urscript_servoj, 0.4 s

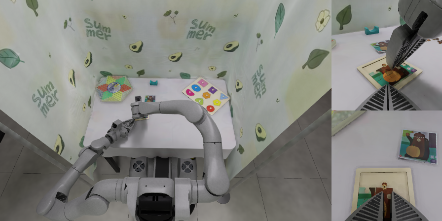R joints 25 2 -118 -84 168 -6 -58, 578 149 26, 49 7 -87, 15 -99 0, 10. L joints 123 61 -21 -133 -59 25 -2, 518 203 19, 78 -46 -42, -51 -86 0, 0. Camera -153 -44 1177, 55 2 -84, 2 -100 -1
servoj([0.4417, 0.0299, -2.0546, -1.4746, 2.9311, -0.1027, -1.0108]) # right
rq_move(234) # right
servoj([2.1520, 1.0701, -0.3649, -2.3250, -1.0245, 0.4349, -0.0358]) # left
rq_move(255) # left

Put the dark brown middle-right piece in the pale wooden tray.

servoj([0.5326, -0.2041, -2.1109, -1.7138, 2.9056, -0.0718, -0.9862]) # right
rq_move(233) # right
